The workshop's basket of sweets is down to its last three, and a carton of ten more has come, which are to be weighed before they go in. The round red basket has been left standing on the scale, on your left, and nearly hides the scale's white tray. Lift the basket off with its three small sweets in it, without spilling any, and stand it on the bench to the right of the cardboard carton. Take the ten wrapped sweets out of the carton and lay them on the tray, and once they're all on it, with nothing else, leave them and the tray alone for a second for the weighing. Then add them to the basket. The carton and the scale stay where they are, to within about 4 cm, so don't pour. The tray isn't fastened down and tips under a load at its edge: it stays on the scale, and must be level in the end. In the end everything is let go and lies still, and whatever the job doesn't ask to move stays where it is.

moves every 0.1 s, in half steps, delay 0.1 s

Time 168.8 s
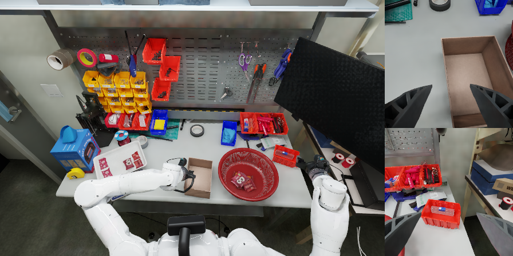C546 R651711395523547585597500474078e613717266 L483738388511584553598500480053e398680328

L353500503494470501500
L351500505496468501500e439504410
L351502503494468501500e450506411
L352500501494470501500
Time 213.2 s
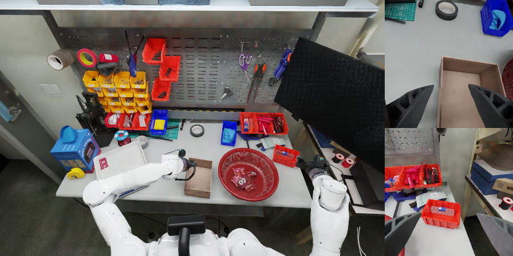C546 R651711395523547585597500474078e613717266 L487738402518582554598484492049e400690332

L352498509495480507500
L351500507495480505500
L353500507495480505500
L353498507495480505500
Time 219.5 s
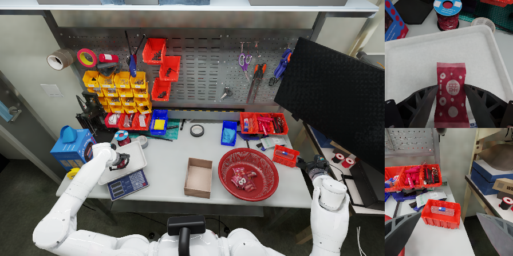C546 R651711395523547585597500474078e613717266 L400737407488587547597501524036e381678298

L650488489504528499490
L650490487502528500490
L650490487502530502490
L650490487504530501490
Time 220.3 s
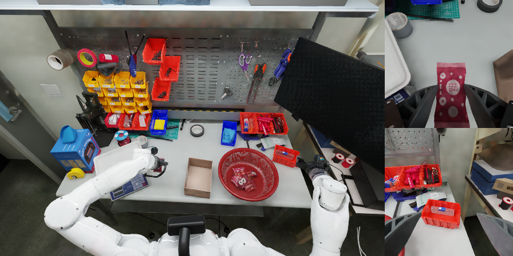C546 R651711395523547585597500474078e613717266 L458736401507587549599500485036e392667313

L653496484502528500490
L653496482502528500490
L653494484502528500490
L651494484502528498490
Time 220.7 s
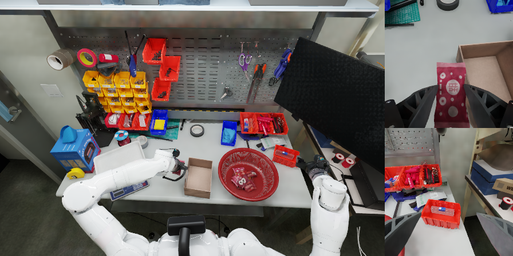C546 R651711395523547585597500474078e613717266 L487737397516587547594501467036e405663326

L653494484502528498490e583504566
L651492484502528498490e587514565
L657494479500530498490
L655496482500528498490
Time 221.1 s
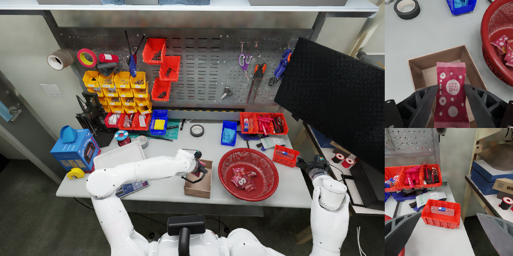C546 R651711395523547585597500474078e613717266 L516737394525587543586501449036e422663337

L653494482500528498490
L653496482502528498490
L653496482502526498490e612530529
L647512481500526498490e613542523
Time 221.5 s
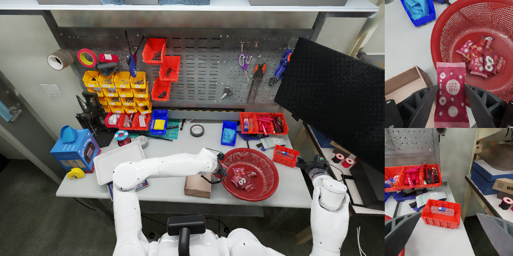C546 R651711395523547585597500474078e613717266 L546737391532587538574502433036e443666344

L641526484497524496490
L606560491498516498490
L577586500500508498490
L543598505
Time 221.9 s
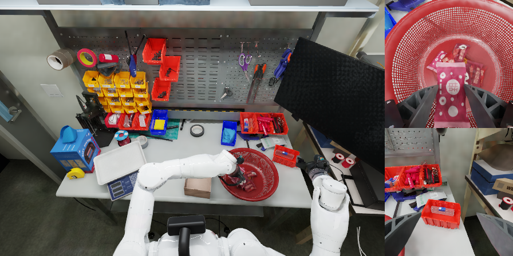C546 R651711395523547585597500474078e613717266 L567748390537587534566501425036e460675347

L525594504
L513568504
L508548499
L508520499
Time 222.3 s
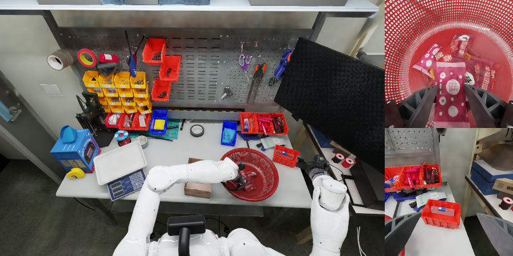C546 R651711395523547585597500474078e613717266 L569763391537587533566501424036e465684348

L508504499
L506498499
L506496499
L506496499
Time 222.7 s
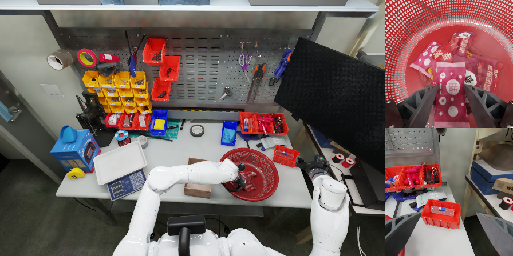C546 R651711395523547585597500474078e613717266 L570764391537587533566500424036e465685348

L506496499
L506496499
L504496499
L502496500
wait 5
L500500500500500500516
L500500500500500500516
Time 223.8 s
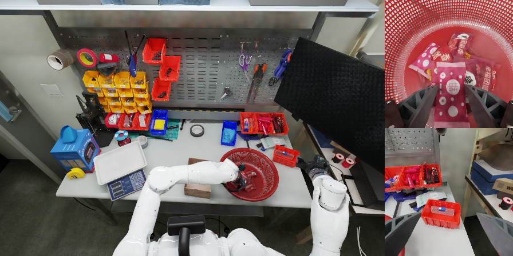C546 R651711395523547585597500474078e613717266 L570764391538587533565500424037e465684348

L498484498500500500514
L496466499
L491442495
L489426492
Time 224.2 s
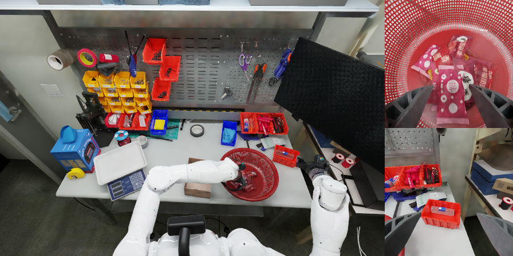C546 R651711395523547585597500474078e613717266 L569758390538587532566500425051e464681348

L484406486
L479396485
L480406487
L482420489
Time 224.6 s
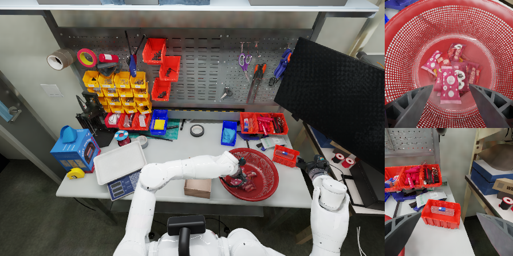C546 R651711395523547585597500474078e613717266 L566739387538587532566500425051e460672346

L486444490
L491458493e491462483
L493480497e496474488
L495492505
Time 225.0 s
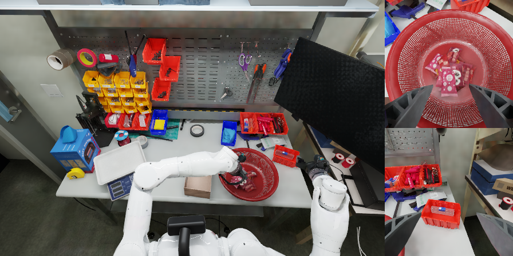C546 R651711395523547585597500474078e613717266 L564730385538586533565500424051e457666344

L496502503
L498504500
L498504500
L498504500
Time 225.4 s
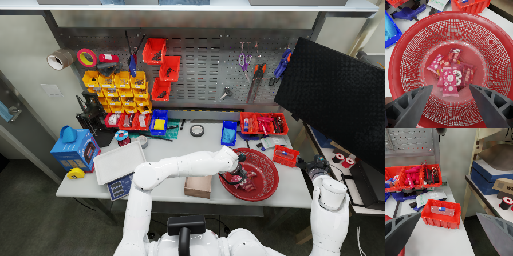C546 R651711395523547585597500474078e613717266 L564731385538586533565500424051e457665343

hold
hold
hold
hold
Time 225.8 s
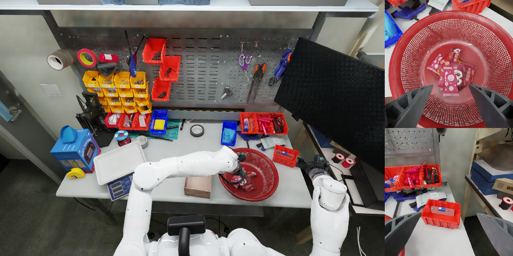C546 R651711395523547585597500474078e613717266 L564731385538587533566500424051e457665343

hold
hold
hold
hold
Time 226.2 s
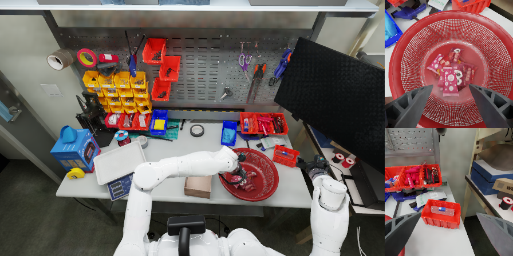C546 R651711395523547585597500474078e613717266 L564731385538587533566500424051e457665343

done
